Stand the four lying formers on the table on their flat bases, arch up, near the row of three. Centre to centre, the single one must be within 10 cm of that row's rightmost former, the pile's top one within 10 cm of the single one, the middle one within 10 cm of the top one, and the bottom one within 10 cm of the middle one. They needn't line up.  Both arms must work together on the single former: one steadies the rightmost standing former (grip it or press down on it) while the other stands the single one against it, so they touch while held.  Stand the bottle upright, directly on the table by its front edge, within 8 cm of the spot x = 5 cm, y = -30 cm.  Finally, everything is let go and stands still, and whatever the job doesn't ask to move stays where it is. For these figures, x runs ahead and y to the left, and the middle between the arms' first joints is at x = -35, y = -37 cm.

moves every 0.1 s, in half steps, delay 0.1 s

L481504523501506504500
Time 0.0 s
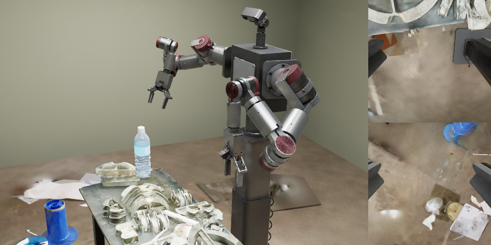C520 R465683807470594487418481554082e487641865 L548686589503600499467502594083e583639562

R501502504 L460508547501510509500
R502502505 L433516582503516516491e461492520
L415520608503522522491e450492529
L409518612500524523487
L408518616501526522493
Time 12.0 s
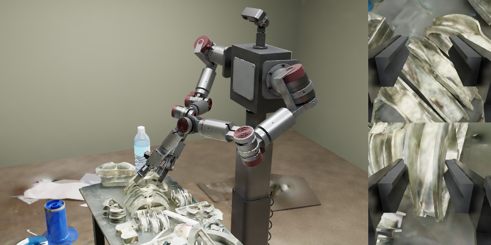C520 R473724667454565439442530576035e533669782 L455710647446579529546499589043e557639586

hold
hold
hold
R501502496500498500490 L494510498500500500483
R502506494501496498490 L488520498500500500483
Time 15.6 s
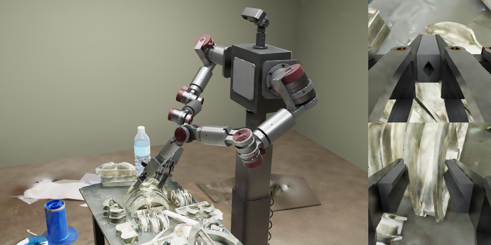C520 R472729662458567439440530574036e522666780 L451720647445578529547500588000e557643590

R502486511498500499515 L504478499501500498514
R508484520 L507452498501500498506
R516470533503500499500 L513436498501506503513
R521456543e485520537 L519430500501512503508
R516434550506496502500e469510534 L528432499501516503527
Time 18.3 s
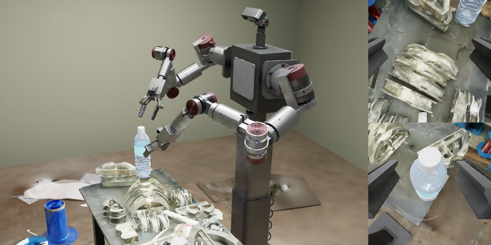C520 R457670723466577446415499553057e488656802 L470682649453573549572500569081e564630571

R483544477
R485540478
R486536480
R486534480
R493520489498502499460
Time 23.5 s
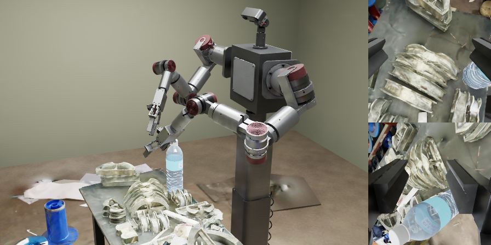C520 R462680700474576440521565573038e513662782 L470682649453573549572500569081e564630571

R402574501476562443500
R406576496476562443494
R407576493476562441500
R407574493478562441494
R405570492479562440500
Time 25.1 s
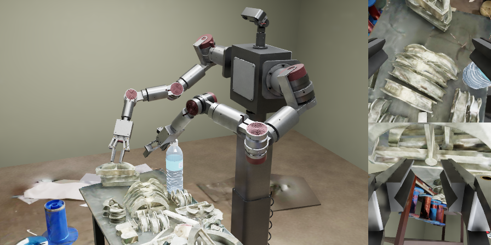C520 R423716698484574434599513491027e494650786 L470682649453573549572500569081e564630571

R498532495
R498532495
R497516497501502498473
R498504499501500498473
R498498499500500500485
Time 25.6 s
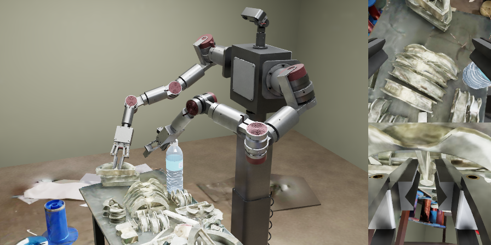C520 R423723696485574434599512490011e492649788 L470682649453573549572500569081e564630571

R499498502500500500493
R502502501500500500493
R500500500500500500494
hold
R501474503
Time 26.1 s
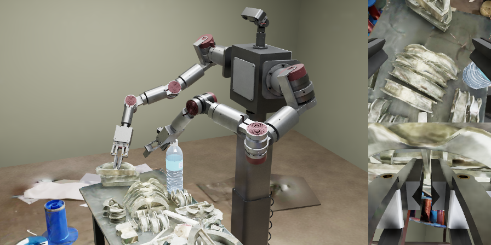C520 R423723697485574434599511490007e492649788 L470682649453573549572500569081e564630571

R505448504
R513444500502486513495
R519448494505474523500
R529456483508450539500
R534462476510430556496
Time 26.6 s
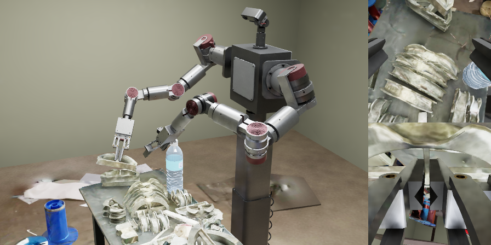C520 R426712697485574435597525506005e496651785 L470682649453573549572500569081e564630571

R537464475510424563496
R539466473511422565496
R539470473508422567496
R539472473508420568496
R538482475506422568496
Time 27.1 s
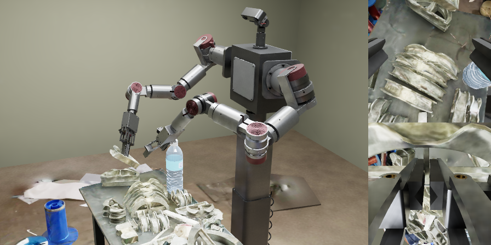C520 R435703690489573432537566565005e498653785 L470682649453573549572500569081e564630571

R538490475506422568496
R538504477506424568496
R535514478506424568496
R535524478503424569496
R536530477501424568496
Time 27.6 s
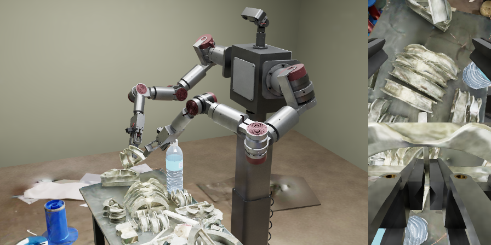C520 R446703684494571430440554559005e499656786 L470682649453573549572500569081e564630571

R535536478501426568496
R535538480502428566496
R529544483500442555496
R523548483497454544496
R516560484499470527496
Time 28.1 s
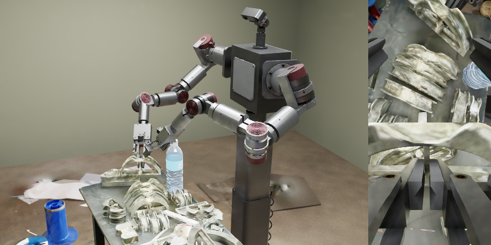C520 R454713679498569427400501504005e501659788 L470682649453573549572500569081e564630571

R510566489500482517496
R508552490500490511496
R505540491501494504496
R502518494
hold
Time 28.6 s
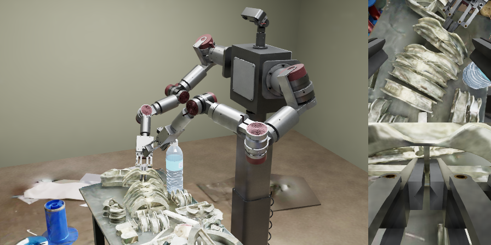C520 R457728677500569428401488489005e501659787 L470682649453573549572500569081e564630571

hold
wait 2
R501512498498500499496
R501524498
R501526498496504499496
R499524496496504499496
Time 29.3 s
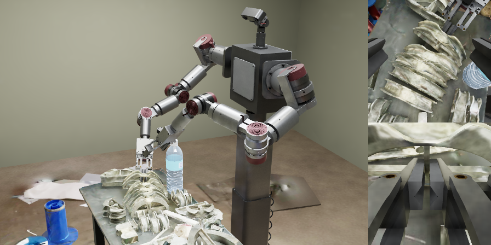C520 R457731676499568427401488490005e501658786 L470682649453573549572500569081e564630571

R498526495498508499496
R494522492500514500496
R498514495499508502496
R503506499
hold
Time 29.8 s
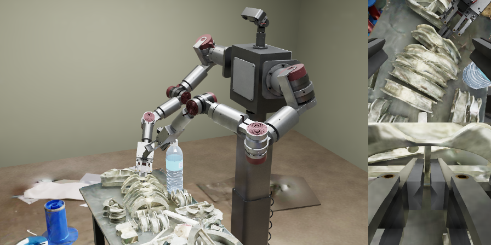C520 R455734674494566425401488498006e504660786 L470682649453573549572500569081e564630571

hold
hold
R501498503500500500521
R501494503500500500521
R501488515502500501516
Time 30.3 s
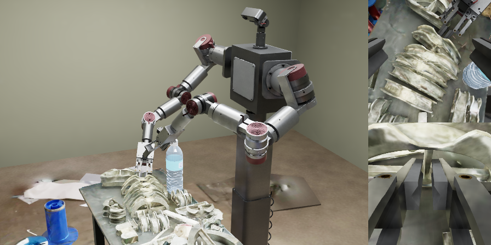C520 R455734674494566425401488498016e504661786 L470682649453573549572500569081e564630571

R501480528
R502484537
R501484539
R487478542502502501500
R471472547505502504500
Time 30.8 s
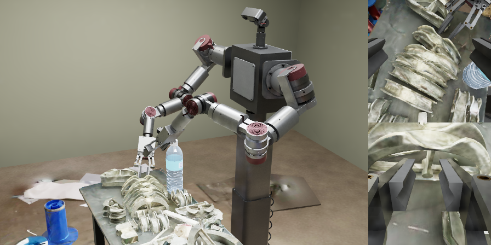C520 R456728681494566426401488498025e506665792 L470682649453573549572500569081e564630571

R454468547509502505500
R446468545511504506500
R434472538512506508500
R429480532514506509500
R425484527514506509500
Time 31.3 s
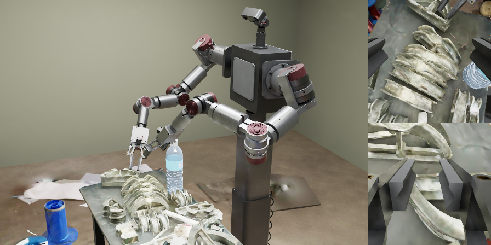C520 R444721692488572432402483499025e501664796 L470682649453573549572500569081e564630571

R422488523516506510500
R436492518512506508500
R452490511509504505500
R476496507
R489494500
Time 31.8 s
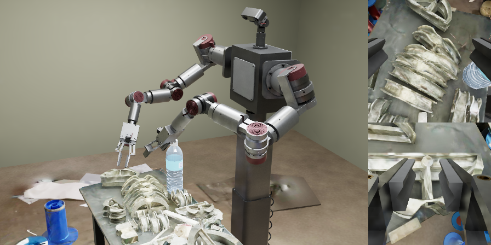C520 R429720696481578441403477501025e493656793 L470682649453573549572500569081e564630571

hold
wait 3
R497518503
R492538506
R495540502
R497534497
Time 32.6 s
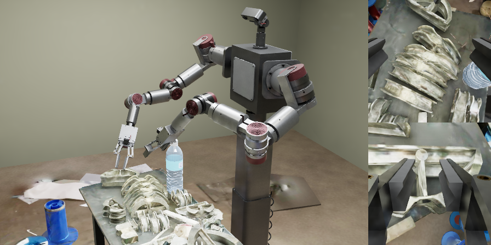C520 R427724697480579441403476501025e492655792 L470682649453573549572500569081e564630571

R498532495
R498530493
R499516496500500500475
R501502496498500499475
R500498500499500502486
